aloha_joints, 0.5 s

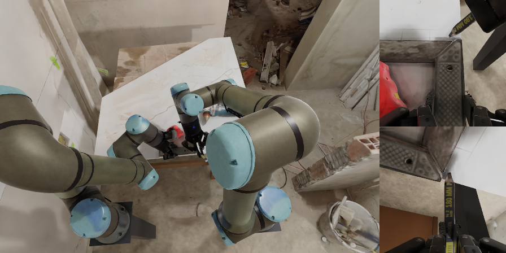R joints 109 -76 115 -88 -92 178, 254 -88 79, -60 -24 -77, 37 -93 0, 12. L joints 37 -82 148 -176 -103 -146, 297 32 27, 1 -39 -92, -100 -2 0, 40. Camera -100 -31 961, 49 -2 -87, -7 -100 -2
[0.645, -1.427, 2.583, -3.075, -1.799, -2.553, 0.46, 1.896, -1.334, 2.000, -1.544, -1.605, 3.114, 0.14]

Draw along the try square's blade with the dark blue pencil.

[0.645, -1.427, 2.583, -3.075, -1.799, -2.553, 0.00, 1.769, -1.550, 2.257, -2.153, -1.591, 3.011, 0.00]
